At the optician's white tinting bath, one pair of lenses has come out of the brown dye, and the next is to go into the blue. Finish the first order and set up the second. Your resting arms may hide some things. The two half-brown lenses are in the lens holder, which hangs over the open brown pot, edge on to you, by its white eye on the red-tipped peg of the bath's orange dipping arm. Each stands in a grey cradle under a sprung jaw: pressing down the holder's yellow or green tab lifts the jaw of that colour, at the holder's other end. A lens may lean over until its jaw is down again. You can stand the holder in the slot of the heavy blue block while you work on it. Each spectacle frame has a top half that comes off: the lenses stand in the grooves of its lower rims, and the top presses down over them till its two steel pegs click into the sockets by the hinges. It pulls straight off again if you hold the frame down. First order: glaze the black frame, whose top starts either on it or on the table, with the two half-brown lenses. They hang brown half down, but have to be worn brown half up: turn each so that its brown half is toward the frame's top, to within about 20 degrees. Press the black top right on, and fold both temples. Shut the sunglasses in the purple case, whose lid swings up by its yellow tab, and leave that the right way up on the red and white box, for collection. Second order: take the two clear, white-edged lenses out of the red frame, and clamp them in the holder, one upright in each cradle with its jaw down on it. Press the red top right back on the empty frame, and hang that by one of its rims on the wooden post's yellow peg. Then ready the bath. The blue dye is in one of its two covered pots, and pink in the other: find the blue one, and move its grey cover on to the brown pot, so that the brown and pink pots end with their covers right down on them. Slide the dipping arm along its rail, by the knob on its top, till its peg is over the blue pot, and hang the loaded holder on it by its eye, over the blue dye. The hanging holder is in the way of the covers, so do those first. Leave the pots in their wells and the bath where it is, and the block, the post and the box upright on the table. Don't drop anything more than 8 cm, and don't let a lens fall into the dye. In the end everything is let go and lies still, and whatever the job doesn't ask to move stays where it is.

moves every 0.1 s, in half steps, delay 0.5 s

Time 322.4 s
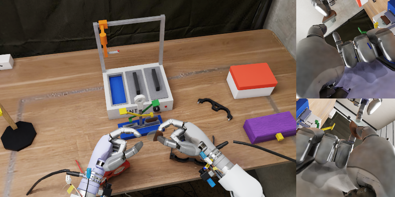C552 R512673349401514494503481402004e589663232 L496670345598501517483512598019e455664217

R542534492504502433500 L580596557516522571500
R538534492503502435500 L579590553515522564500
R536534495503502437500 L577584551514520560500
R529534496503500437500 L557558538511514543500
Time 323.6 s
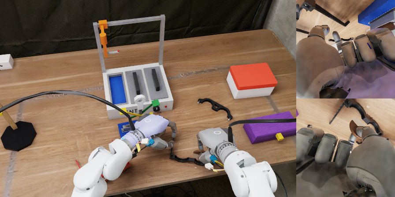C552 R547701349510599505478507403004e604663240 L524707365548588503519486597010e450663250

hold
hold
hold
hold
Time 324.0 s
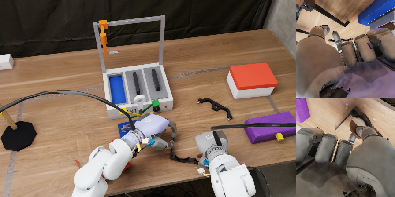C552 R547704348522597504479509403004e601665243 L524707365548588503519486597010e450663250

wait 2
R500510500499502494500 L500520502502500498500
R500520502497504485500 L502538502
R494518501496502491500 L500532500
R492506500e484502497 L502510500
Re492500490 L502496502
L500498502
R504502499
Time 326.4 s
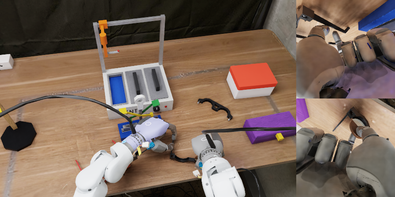C552 R546709349527596505479511403004e596665242 L524712365548587504519485597010e451663252

hold
R502502500
R502506500498502500500
R502504500498502500520
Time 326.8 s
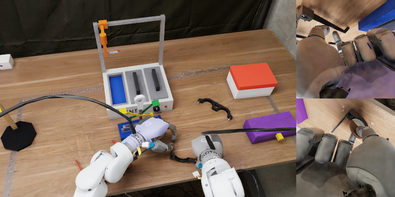C552 R546710348528596504479511403004e595665241 L524712365548587504519485597010e451663252

R500500502500502500520
R499498504500500500511
hold
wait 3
R492472498 L500470500
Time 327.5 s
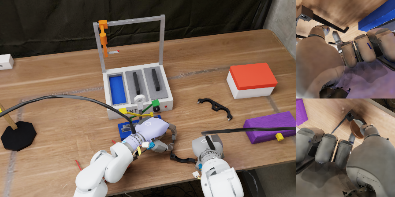C552 R547711348528596503478510403018e594665241 L524712365548587504519485597010e451663252

R482442496 L500440500
R470450516501496513500e474504499 L483436492500496498500
R463476533501490523500e485502503 L467454481498492498500
R456488564500482541500 L432446455495484497500
R438484593500474557500 L407420438493478494500
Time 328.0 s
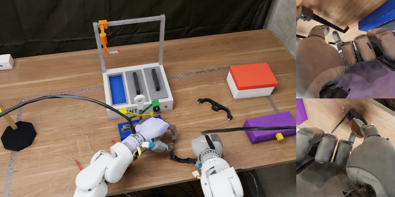C552 R547709348529596502478509403018e593666241 L524710365548588503519486597010e450663251

R445474619504474560500 L389406434493474493500
R446478624503472562500 L385406435491472492500
R446482624502472562500 L394424462491474494500
R448486622500474559500 L404438490493476496500e479484461
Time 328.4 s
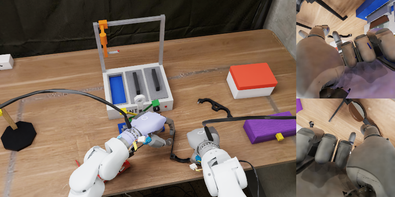C552 R538703351514599503484505401018e592666244 L520699363549587504515487598010e448663245

R464492595499482543505 L425464536493478496500
R478498567499490526505 L441484567495480497500
R487500532500494512500 L457506608495484495500
R497502514 L468522634495486495500
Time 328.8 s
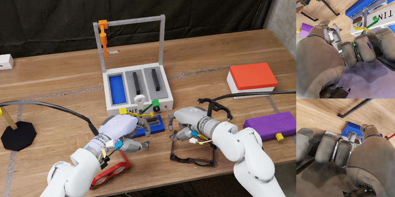C552 R520699370466594500506502400018e596667259 L499681352553584508497492600010e442661227

L479518612496488497500
L490508578498492498500
L499504536
L501502513
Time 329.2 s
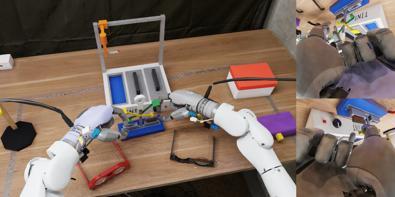C552 R512697386442581493518505402022e595665278 L485675360554583512482497598010e441660229

hold
Le492496498
Le492496498
hold
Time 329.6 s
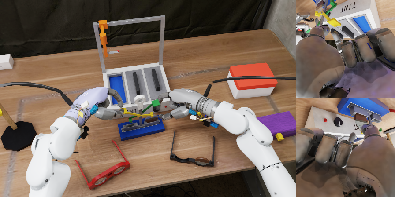C552 R512697387441581493518505402022e595665279 L480679379555582514475500597010e442661245

hold
hold
R494506499
R490512498
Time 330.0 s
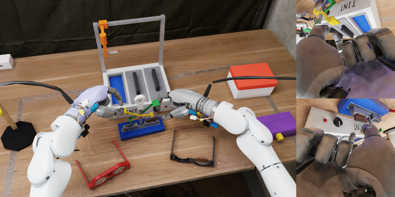C552 R512697387441581493518505402022e595665279 L480679380555582514475500597010e442661246

R480526496
R472534496
R475530495498498502500
R480522496
R490510500500500500477
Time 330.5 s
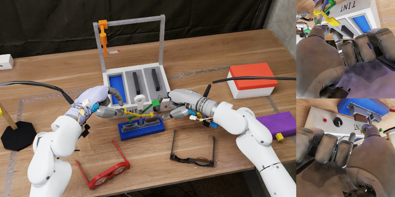C552 R512698387441581493518505402022e594665280 L481679380555582514475500597010e441661246

R494502499500500500477
hold
hold
hold
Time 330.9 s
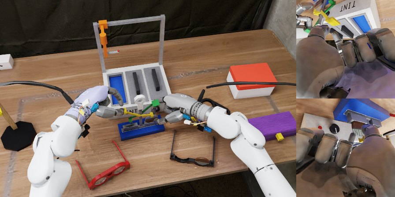C552 R508704387441580493519505402022e593665280 L481679380555582514475500597010e441661246

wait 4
L500514498
L500528498
L489544492
L480550490
L475552491
L477554491
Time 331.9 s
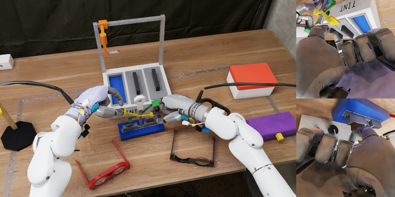C552 R507704386441580492519505402004e592665281 L481679380555582514475500597010e441661246

R500496498 L485536493
R500492498 L493520494
R508488502 L496508497
R516488503 L496508497
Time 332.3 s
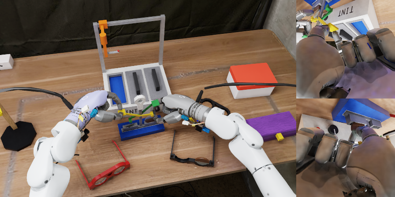C552 R507704386441580493519505402004e592665281 L479685379555582515475499597010e441661245

R525490505 L497506495
R529490506 L496506497
R535492507 L498506498
R539492508 L498504498
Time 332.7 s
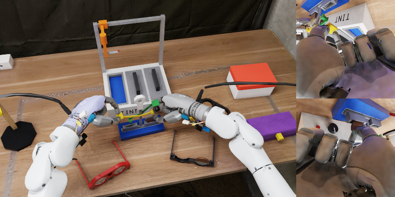C552 R507703386441580493519505402004e592665281 L477690379555582515475500597010e440660244

R536486495496500509500 L506486499
R530480482492500519500 L512468500
R545470458484502536500 L521454506
R563456444477504552500 L529452510
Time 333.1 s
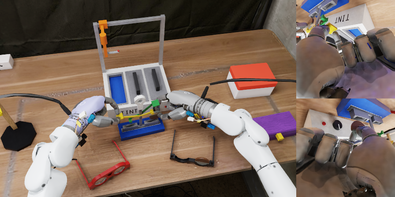C552 R511700388440580493519505402004e594665281 L477690379555582514475500597010e440660244

R557454432472506557500 L521436508
R538454424471504559500e507510428 L514424503
R494450411473502562500e486510418 L507442493504498489500
R463454404471502561500 L509468486506496479500
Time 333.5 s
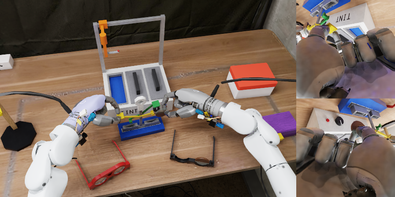C552 R517694386431572490519504402004e597664278 L478687378555582513475501597010e440660244

R426452395471500561500 L519492457507492458500
R410452393471502559500 L527492438510490441500
R425464417479500545500 L528498426508488432500
R449478440486498530500 L524500423506486432500e565512401
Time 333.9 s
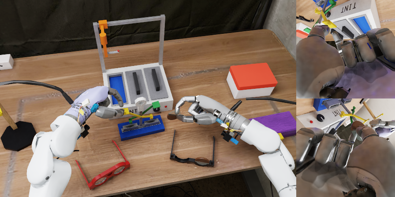C552 R525681373407533482516493402004e598666266 L481677379556582513475501597010e442661244

R479488473493500513500 L526500424506486432509e568504410
R490498488 L528500422508488432509
L530500425508488432508
L529500428506488432505
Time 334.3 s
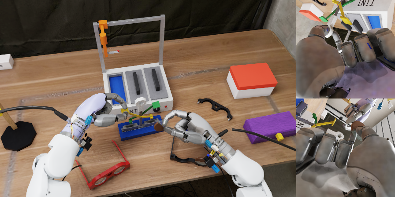C552 R512670355402488482520482404004e587668249 L485672370578558522471503596010e449664233

L525502446504490450500
L519504465503494468500
L509496486501496484500
L505498497
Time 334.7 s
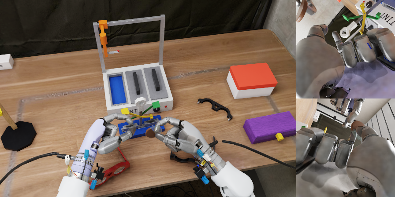C552 R508668349404479483522480404004e582667243 L491670355594514532467512594016e463665217

L500496500
L502494502
L502494502
L502494502
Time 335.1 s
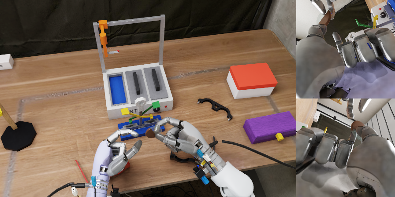C552 R508668349404479483522480404004e582667243 L494670345592484537467520592019e474664210

hold
hold
hold
hold
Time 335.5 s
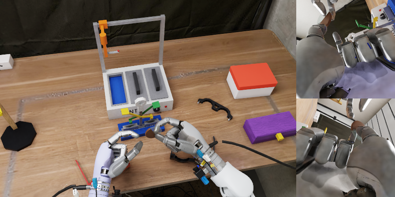C552 R508668349404479483522480404004e582667243 L495670345591483537466521592019e475664209

L505498503502502502500
L513496505
L525492509503502505500
L534488513503502505500
L528486512
L520490510502502502500
L509496506502502502479
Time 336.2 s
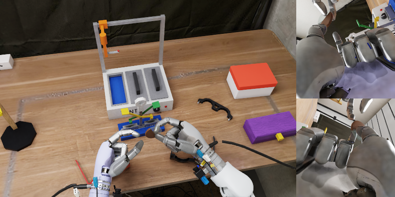C552 R508668349404479483522480405004e582667243 L496670345591483537467520592019e475664210

L504496503502500500479
hold
hold
hold
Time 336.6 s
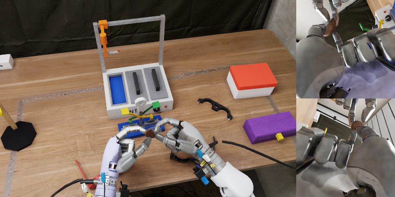C552 R508668349404479483522480405004e582667243 L501668347592485536467518593019e476665211

hold
hold
hold
hold
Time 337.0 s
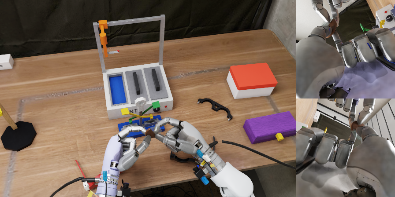C552 R508668349404479483522480404004e582667243 L502668348592485535467517593003e476665212

R500500500500500500522
R500500500500500500522
R500500500500500500512
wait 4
R530506504
R558512508
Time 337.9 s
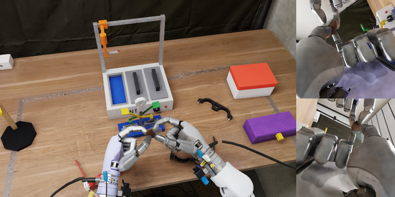C552 R508668349404479483522480404019e583667243 L502667348592485535467517593003e476665212

R557520512502504488500 L502504500500508508500
R537524510506506481500 L506510501499514514500
R549538510510510463496 L507518504501526527500
R567554512513512446500 L516524503502538539500
R583558515515516438500 L515526507503544546500
R583558515517516438500 L517526508502544547500
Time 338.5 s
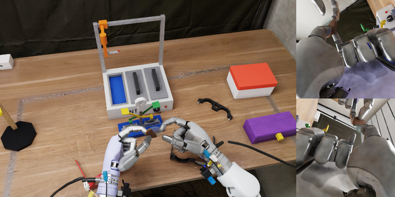C552 R515670350403481483521479404019e587666243 L503668348593487533469517594003e474665213

R583558513517516438494e557478469 L521526508504540552500
R583558515515516438494e552476468 L525528509506538552500
R579558512515514438500 L525526507505534554500
R577558512515514438500 L525526509507528555500
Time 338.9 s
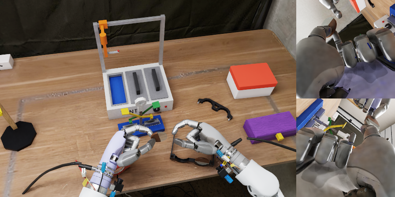C552 R526681353402517491506483402018e596665240 L507673347599510509490511599003e462666221

R575556512515514440500 L529526506511526557500
R571552511514514442500 L532528505512524560500
R549536508510510459496 L534528505514518560500
R528522504507506475500 L536528505516514559500
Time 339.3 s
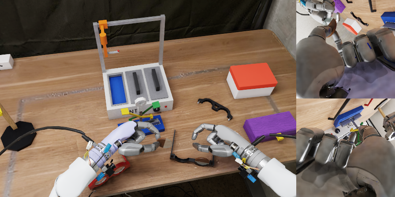C552 R540693355417555503492493401012e604661234 L511679348590541485511510599003e450665233

R510510500504502489500 L539530500521510557500e493492533
L541532500522506560500e502496529
L544536497525502558500
R498496500 L550534496528500553500
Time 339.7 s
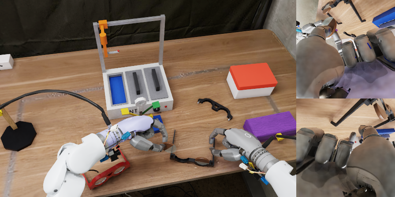C552 R556706358448584517482509402009e607658229 L515686350562575476523512597003e443662243

R498496500 L555538491529498547500
L555540491531496545500
L545534489522496531500
L538528485512498519500
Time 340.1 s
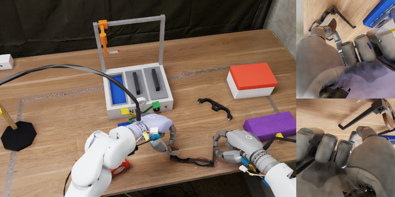C552 R559708358456587520481513403004e607657228 L521695352517598489521507598003e444661250

L516516491506498509500
L510508492
L501504496
L500504498
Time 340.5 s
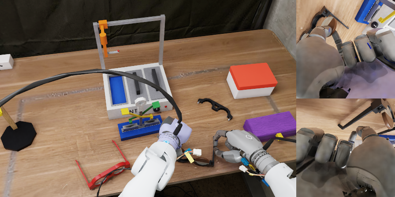C552 R558708358455587520481513403004e607657228 L529701352486598510517492598003e452664250

hold
hold
hold
hold
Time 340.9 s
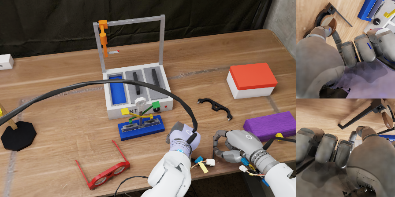C552 R558708358455587520481513403004e607657228 L531703351481597513516490598003e456665250

hold
hold
R496518499 L500506500504494509500
R494534501 L502510500509488518500
R494528499 L511510494506492511500
R496510501 L512506492
R497500504
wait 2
L500504498
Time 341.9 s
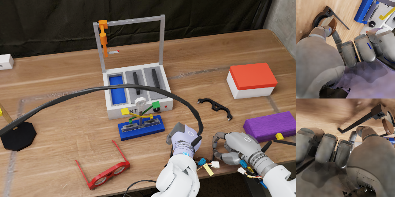C552 R558712358455587520481512403004e607658228 L531705351473595516512487598003e459666249

L499508496500502500500
L499512496
L498516498
L500516500
L498514498
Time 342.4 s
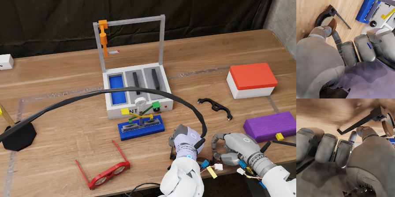C552 R558712358455587520481513403004e607658228 L531705351473595516511487598003e460666249

L500506498
hold
hold
hold
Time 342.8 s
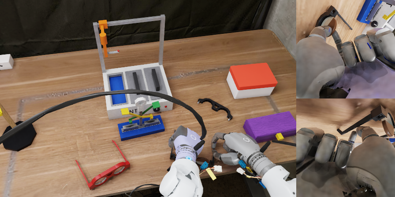C552 R558712358455587520481513403004e607658228 L531707351473595516512486598003e460666248

L500504500498502500500
L500506502
L497504504500502502520
L497500504500502502520
L497498504500502500510
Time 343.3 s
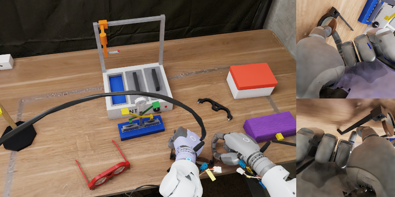C552 R557712358455587520481513403004e607658228 L531708351473595516512487598003e460666248

L497498504
L497498504
hold
hold
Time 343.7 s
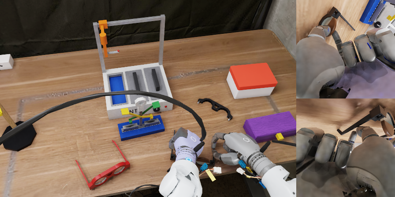C552 R557712358455587520481513403004e607658228 L532709351473595516513488598011e460666248

R500470500 L507470497
R500440502 L516442491
R510446522500506498505 L515436507493496494500
R521472539496514497505 L510446520486494489500
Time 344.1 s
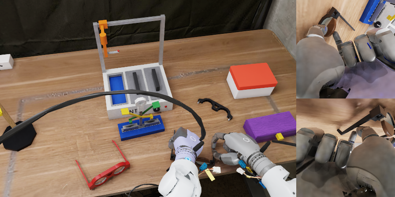C552 R557712358455587520481513403004e607658228 L532709351473595516514488598017e460666249

R539476580493526494506 L498422551470486477505
R548464612491534492506 L496394569457480469505
R552474631491538492507 L493368591456476466506
R550492635491538494505 L491368592454476466500
R547528630489536496508 L492372590452474466505
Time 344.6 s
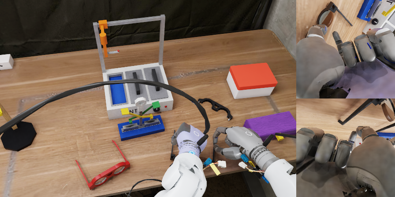C552 R559705361457588520479511403004e605659229 L533701350475596510512493599017e462665253

R543544627489536496506e462512633 L472374594452474474500e424320670
R532540592491526496505e475504603 L474396578467480483500e470366606
R517524565495514497500 L482428558482486490500
R510510533498508498500 L496474522489494496500
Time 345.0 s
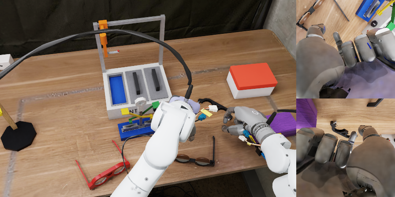C552 R570703381468593521456506410011e598665244 L534682360497597477502523597023e468657274

R501502513 L501492506
hold
hold
hold
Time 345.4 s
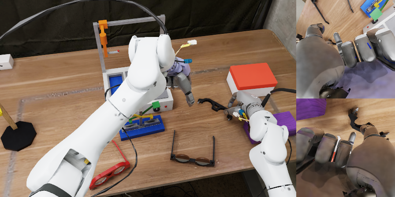C552 R579712403477595520437501422018e591668265 L532661375520584450496552585026e458631302

hold
hold
hold
hold
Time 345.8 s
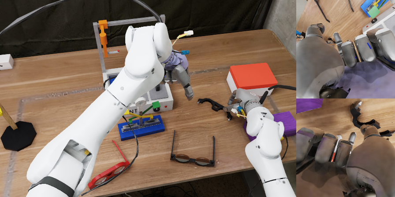C552 R579712405477595520436501423018e590668269 L532660376521583448495554584026e458628304

hold
R500506502
R497514504
R493528507500498502500
R486538509
R491532506
R493522505
R493512503500498502481
R495512497498498502481
R501508496
